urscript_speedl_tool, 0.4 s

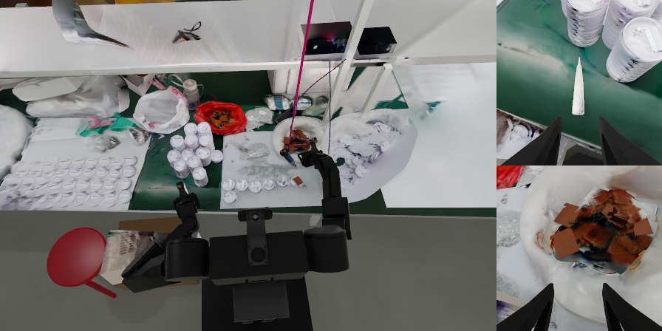R 264 1291 774, -42 63 65, 90 22 37, 47. L -295 1259 525, -22 74 64, 94 -1 34, 37. Camera 1351, -1 88 48, 100 1 0

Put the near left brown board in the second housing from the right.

speedl(in_tool([0.065, -0.020, 0.071, 0.13, -0.06, -0.47]), a=5) # right
rq_move(133) # right
speedl(in_tool([0.000, 0.000, 0.000, 0.00, 0.00, 0.00]), a=5) # left
rq_move(158) # left
